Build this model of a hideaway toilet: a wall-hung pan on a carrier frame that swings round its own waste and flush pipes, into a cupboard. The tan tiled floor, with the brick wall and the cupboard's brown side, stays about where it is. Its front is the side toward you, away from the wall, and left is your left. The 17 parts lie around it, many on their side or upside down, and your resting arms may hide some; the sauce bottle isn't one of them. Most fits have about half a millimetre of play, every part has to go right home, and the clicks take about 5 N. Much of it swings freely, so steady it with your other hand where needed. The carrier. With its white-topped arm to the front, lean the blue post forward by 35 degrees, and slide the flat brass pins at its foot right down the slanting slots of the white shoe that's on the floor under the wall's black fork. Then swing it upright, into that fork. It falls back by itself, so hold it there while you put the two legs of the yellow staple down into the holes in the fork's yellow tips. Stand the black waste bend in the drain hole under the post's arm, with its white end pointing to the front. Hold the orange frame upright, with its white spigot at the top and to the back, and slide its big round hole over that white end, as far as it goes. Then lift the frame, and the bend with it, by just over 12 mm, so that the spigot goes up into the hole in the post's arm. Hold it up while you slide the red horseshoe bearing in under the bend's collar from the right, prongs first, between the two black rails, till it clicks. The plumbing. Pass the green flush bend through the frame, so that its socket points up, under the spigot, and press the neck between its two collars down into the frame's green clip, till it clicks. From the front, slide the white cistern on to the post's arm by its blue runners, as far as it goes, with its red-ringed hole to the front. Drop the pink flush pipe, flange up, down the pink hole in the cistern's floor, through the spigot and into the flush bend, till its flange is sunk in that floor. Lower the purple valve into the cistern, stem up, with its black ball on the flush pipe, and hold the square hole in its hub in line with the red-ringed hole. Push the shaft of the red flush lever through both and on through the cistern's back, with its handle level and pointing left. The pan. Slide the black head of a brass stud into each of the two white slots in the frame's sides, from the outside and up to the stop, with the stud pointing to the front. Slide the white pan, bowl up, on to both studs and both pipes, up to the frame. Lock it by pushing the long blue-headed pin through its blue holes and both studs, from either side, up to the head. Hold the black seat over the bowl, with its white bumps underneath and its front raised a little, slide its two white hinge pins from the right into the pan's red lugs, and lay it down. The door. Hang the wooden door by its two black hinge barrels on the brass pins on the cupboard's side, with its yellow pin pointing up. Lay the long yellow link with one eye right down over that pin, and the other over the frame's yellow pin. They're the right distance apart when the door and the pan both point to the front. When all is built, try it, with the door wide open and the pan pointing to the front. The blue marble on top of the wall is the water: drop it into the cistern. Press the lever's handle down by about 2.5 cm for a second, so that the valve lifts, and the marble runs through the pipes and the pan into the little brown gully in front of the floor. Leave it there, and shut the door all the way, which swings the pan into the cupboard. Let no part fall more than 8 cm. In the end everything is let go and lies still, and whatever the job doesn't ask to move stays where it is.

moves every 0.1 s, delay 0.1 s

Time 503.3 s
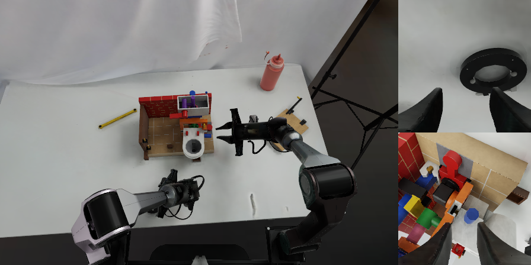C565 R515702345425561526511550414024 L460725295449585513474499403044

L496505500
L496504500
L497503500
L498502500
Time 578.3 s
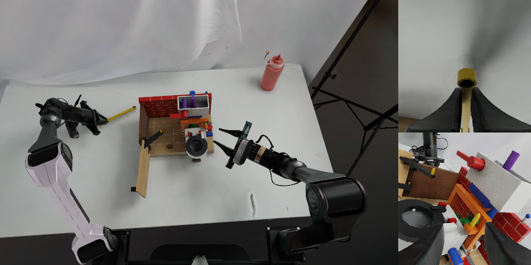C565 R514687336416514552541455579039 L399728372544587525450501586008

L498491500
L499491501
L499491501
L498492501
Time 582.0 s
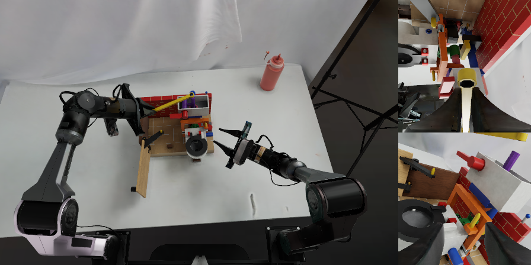C565 R514687336416514552541455579039 L463668348561572534466484593008

L526504475500505502492
L522508479500505502492
L512522490499505507492
L504534499498504510492
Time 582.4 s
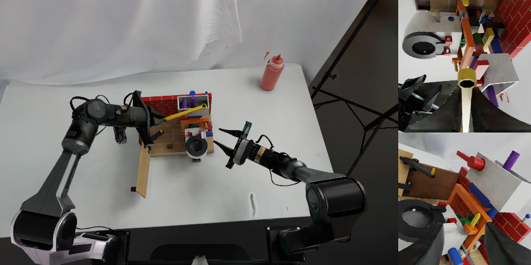C565 R514687336416514552541455579039 L471667340562573529474484595008

L501536503497504511492
L500538504497504510492
L500535505497504509492
L500531505498503508492
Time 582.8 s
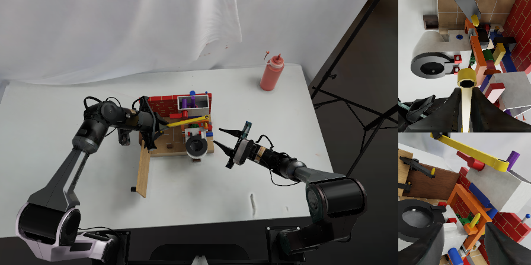C565 R514687336416514552541455579039 L472677339555581523481484597008

L500528504498503508492
L499520504499502505492
L499515507499501503492
L499512510
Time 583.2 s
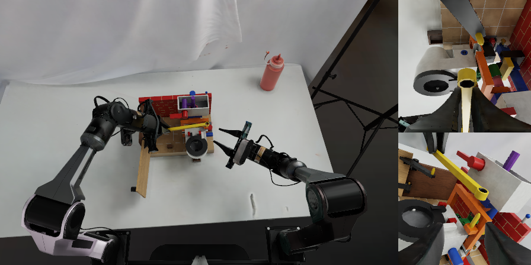C565 R514687336416514552541455579039 L472683339550584520485485598008

L499510513500501502492
L498508514
L498507514
L497508513
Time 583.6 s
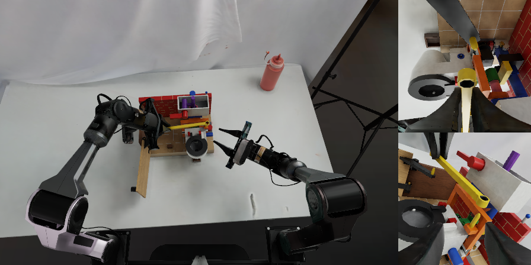C565 R514687336416514552541455579039 L472684341550585519486486598008

L497507510
L497506508
L497505506
L497505505
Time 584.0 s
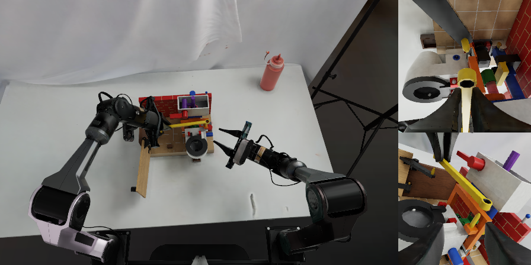C565 R514687336416514552541455579039 L472685343550585520486485598008

L497505505
L497505505
L498504503
L499503502
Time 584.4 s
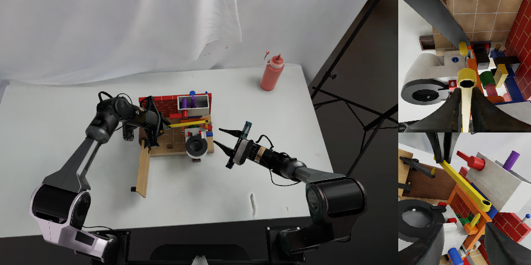C565 R514687336416514552541455579039 L472686344549585519487485598008

hold
hold
hold
hold
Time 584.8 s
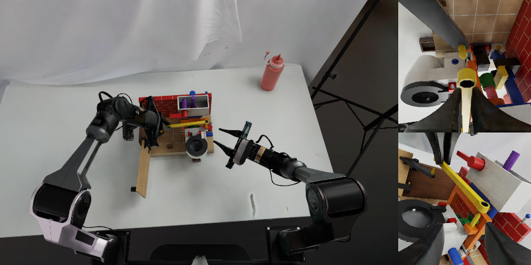C565 R514687336416514552541455579039 L471686344549585519487486598008

hold
L500502501493499500492
L499504501486499500492
L499503499488499500492
L498502495492500500492
L499501495496500500492
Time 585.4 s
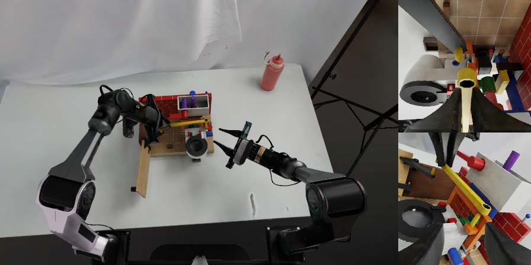C565 R514687336416514552541455579039 L471687345549586511487494599008

L500500497
L500500498
L500500498
L500500498
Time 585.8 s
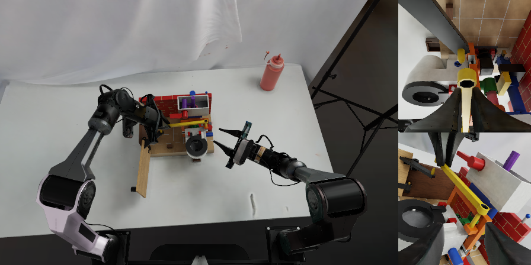C565 R514687336416514552541455579039 L471687345549586510487495599008

hold
hold
hold
hold
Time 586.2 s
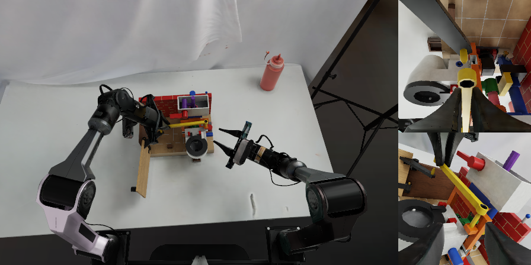C565 R514687336416514552541455579039 L471687344549587510487497599008

L500500499
L500501499
L500503499
L500505498
L500506498
L500507498
L501505500
L501504500
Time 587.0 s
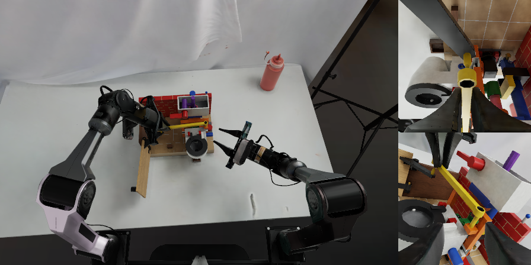C565 R514687336416514552541455579039 L471689344549587509486498599008

L501503499
L501503499
L501503499
hold
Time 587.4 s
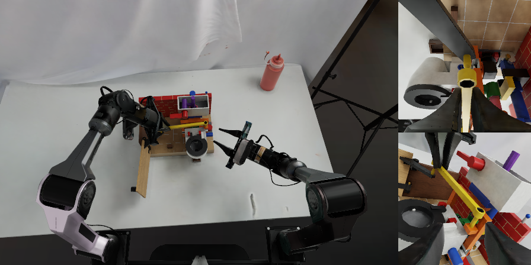C565 R514687336416514552541455579039 L471689344549587509486498599008

hold
hold
hold
hold
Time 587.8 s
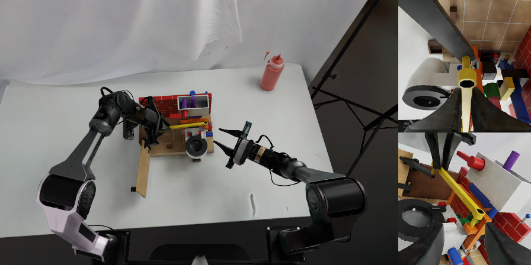C565 R514687336416514552541455579039 L471690344549587510486497599008

L500501500
hold
L501503500
L501504500
L501506500
L501506500
L501507500
L501508500
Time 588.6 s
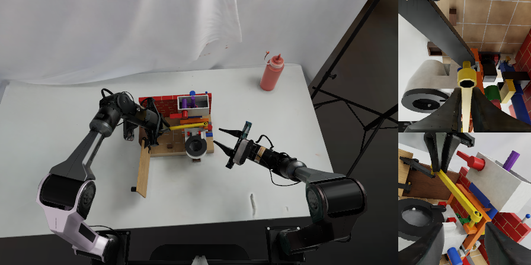C565 R514687336416514552541455579039 L471691344549586510486497599008

L501508499
L500508499
L500507499
L500506499
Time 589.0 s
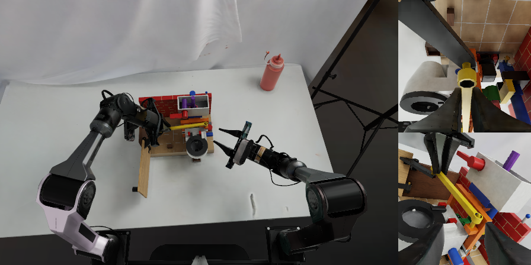C565 R514687336416514552541455579039 L471692344550586511486495599008

L500506499
L499506499
L500505499
L500505498
L499505499
L499504499
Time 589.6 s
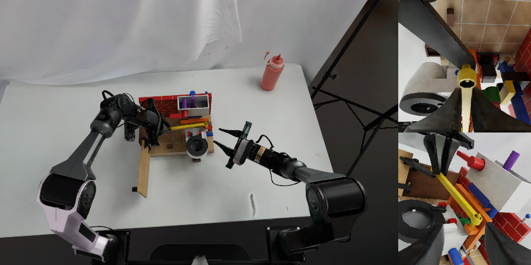C565 R514687336416514552541455579039 L471693344550586511486496599008

hold
hold
hold
L500499499500500501517
L500499499500500500517
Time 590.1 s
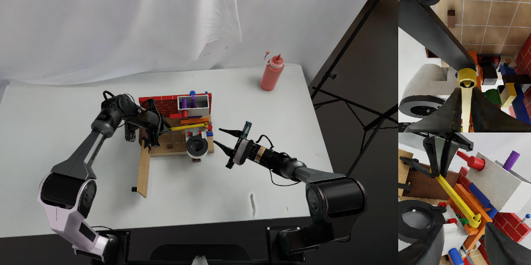C565 R514687336416514552541455579039 L471694344550586510486496599010

L500499499500500500512
L502496501
L502496502
L502496502
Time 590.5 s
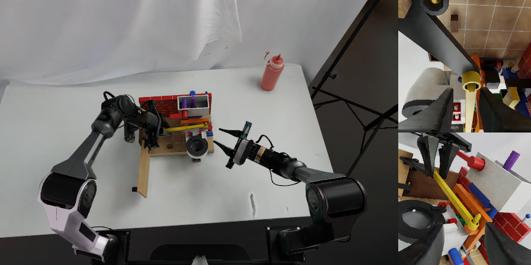C565 R514687336416514552541455579039 L470695343548587509486497599024

L502496502
L502496502
L502496502
L502497502
L501497502
L501498501
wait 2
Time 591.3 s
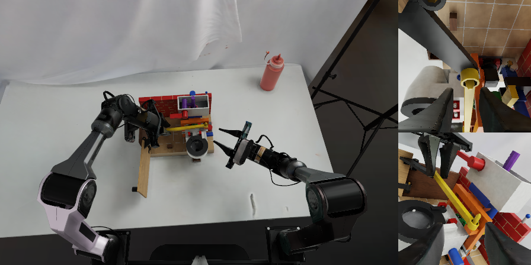C565 R514687336416514552541455579039 L471694344549587509486497599024

hold
R499499510496500502500 L495491500
R499498521493499504500 L491484500
R500498533488498506500 L488474501503501499500
R501500539485498506500 L486468501506502499500
R501502530487499505500 L488474501505502500500
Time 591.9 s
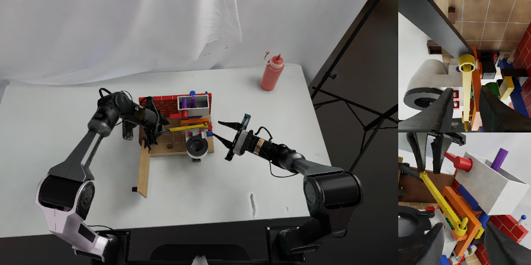C565 R513686344414513550542462583039 L470688344550586511487495599024

R503504531486500504491 L494477502508504500500
R505505535485500504491 L499478503511506500500
R506504532486500503495 L500481504512506500500
R506503534485501502500 L503480505514507500475
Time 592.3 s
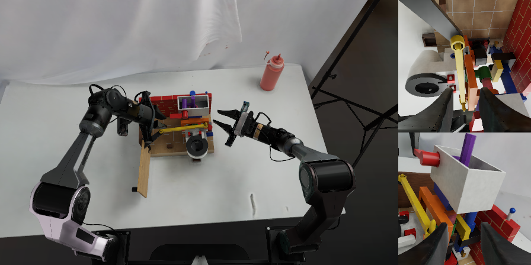C565 R514686356413516547543476587031 L469680345552584516490487599024

R504502534485500502500 L506480506516507499475
R503501527487500501500 L506484506514505499490
R503500523489501501500 L507485505513505498500
R502499520490501500500 L507489503511504499500
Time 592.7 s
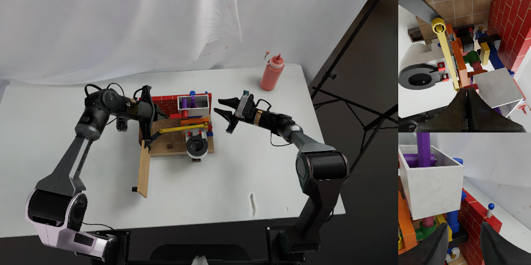C565 R515686366413520544543489590031 L471674347554580525496472596000

R502498520491502500500 L506491502511504499500
R502499518492502499500 L505492501509504499500
R500501514494502499500 L504493502509503500500
R498502511495501499500 L503494501508503500500
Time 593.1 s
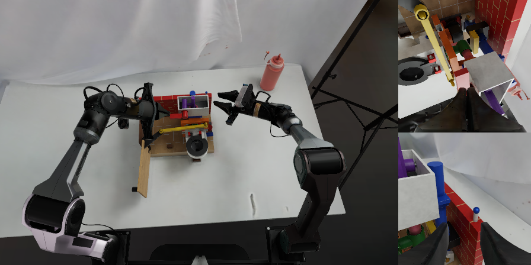C565 R515685372413524543543497590031 L473670347557576531499463593000

R495502508497501500500 L503494501508502500500
R494502507497501500500 L503495501507502500500
R493502507 L503495501507502500500
R492501507 L502495501507503500500
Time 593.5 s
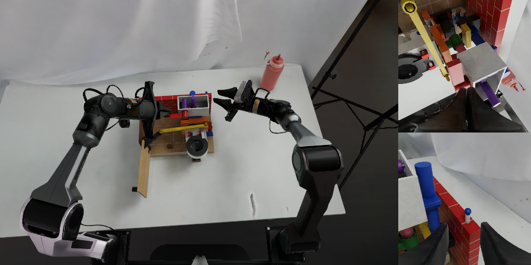C565 R514685375413525543544499590031 L474668348558573536500456590000

R494501505 L501497501505502500500
R496501503 L500499501503501501500
R497501501
R497501501 L499502500
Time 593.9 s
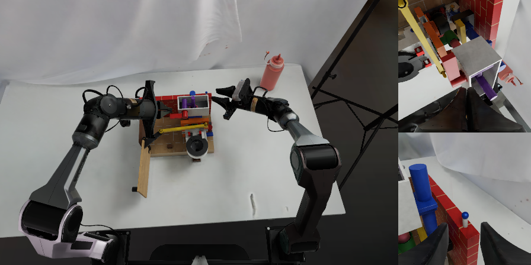C565 R513685376413525543545500590031 L475666348559571538502452588000

R497501501 L498502500
R498501501 L498502501
R498501500 L498502501
L498502500
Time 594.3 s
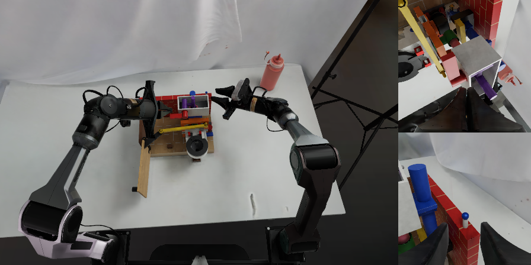C565 R513686376414526543545500589031 L475666348559571538501452588000

L499502500
hold
hold
hold
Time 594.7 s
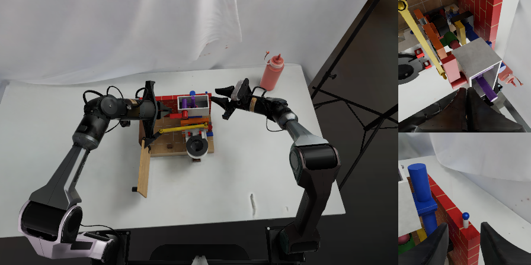C565 R512686376414526543545500589031 L475667348558572538502451587000

R494501504
R489502507
R487503508
R489502507
R491501507
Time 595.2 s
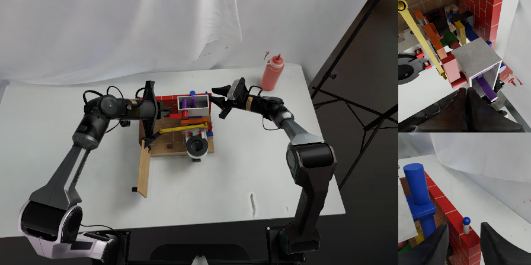C565 R509687378414527542544500590031 L475667348558572538502451587000

R493500507
R494500506
R494500505
R493500505
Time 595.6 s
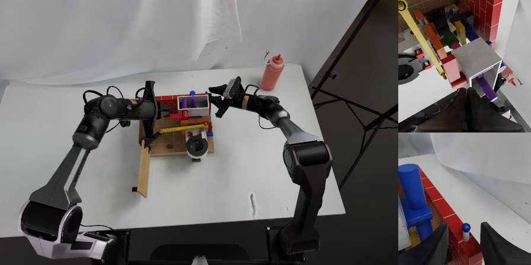C565 R506688379414527543544500590031 L475667348558572538502451587000

R493500505
R496499504
R499499503
R500498502
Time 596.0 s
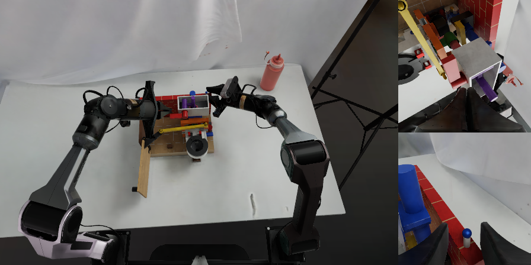C565 R504688380414527543544500590031 L475667348558572538502451587000

R500498502
R500498502
R500498501
hold
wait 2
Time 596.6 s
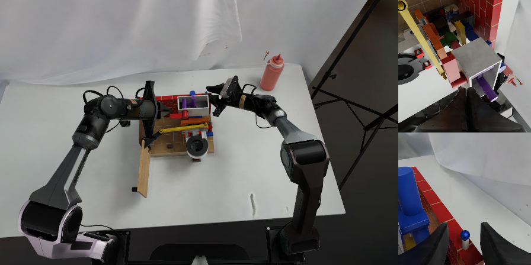C565 R504688381414526543545500589031 L475667348558572538502451587000

hold
R500500500500500500469
R500500500500500500469
R500500500500500500484
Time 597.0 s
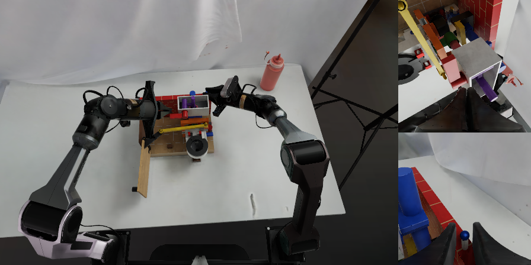C565 R504688381414526543545500589012 L475667348558572538502451587000

R500500500500500500494
R500500500500500500494
R500500500500500500494
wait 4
R502491500
R504482500
R505475499
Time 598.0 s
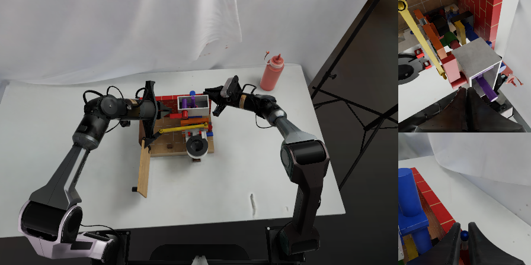C565 R504688381414526543545501589007 L475667348558572538502451587000

R506468497
R506475498
R506484499
R505491499
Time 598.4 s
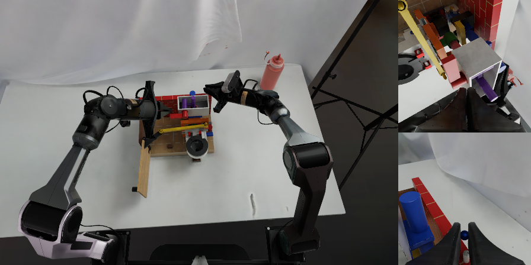C565 R505681380414526543545502589007 L475667348558572538502451587000

R504493499
R504493499
R503494500
R501497500
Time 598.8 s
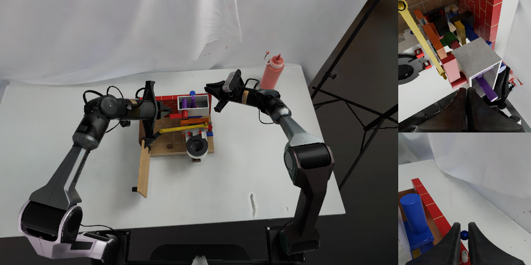C565 R506680380414527543545501589007 L475667348558572538502451587000

R500498499
hold
hold
hold
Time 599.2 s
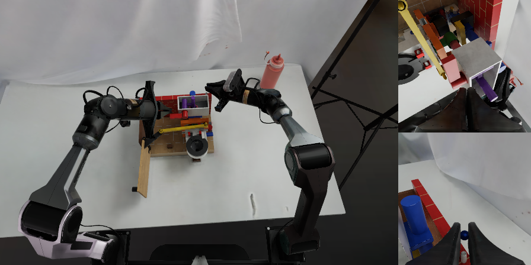C565 R506679380414526543545501589007 L475667348558572538502451587000

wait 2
R498491497499503500494
R496481494498505500494
R497473488496507503494
R498471482494507506494
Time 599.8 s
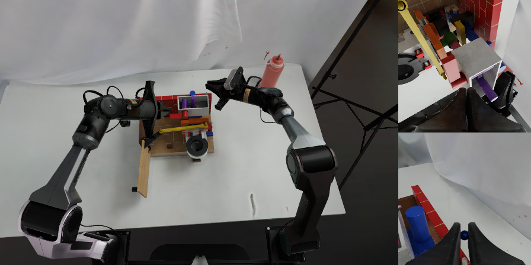C565 R506674379415525546548501588007 L475667348558572538502451587000

R494480472495503504494
R490488469497500502494
R489496474
R489502477500498498494
